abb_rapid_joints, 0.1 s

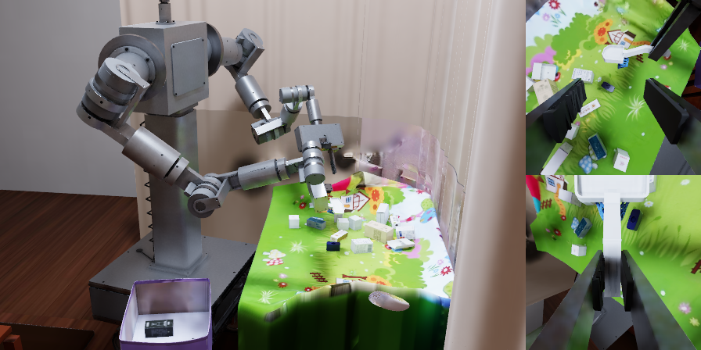R joints 142 -83 -89 -54 32 102 -9, 542 -113 209, -7 56 -82, 46 -72 -53, 13. L joints 42 101 -52 -75 -16 90 -12, 540 12 288, 35 -45 -82, -75 -66 5, 54. Camera 943 -1737 923, -32 88 -34, 94 34 0
T_ROB_R: MoveAbsJ [141.7,-83.0,-89.4,-54.2,32.0,102.4,-8.7], vmax, fine, tool0;
T_ROB_R: g_MoveTo 12.7;
T_ROB_L: MoveAbsJ [41.7,100.5,-51.6,-75.4,-15.5,90.2,-11.9], vmax, fine, tool0;
T_ROB_L: g_MoveTo 54.2;

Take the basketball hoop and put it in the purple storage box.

T_ROB_R: MoveAbsJ [140.6,-84.1,-86.0,-57.6,25.8,102.6,-1.6], vmax, fine, tool0;
T_ROB_R: g_MoveTo 8.5;
T_ROB_L: g_MoveTo 52.8;
